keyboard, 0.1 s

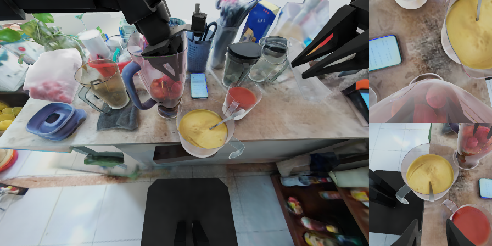R 206 123 184, -70 71 -8, -11 1 99, 28. L -21 213 284, 37 92 -11, -22 -2 -97, 32. Base. Camera 381, 0 86 50, 100 0 0

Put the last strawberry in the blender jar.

L> z2
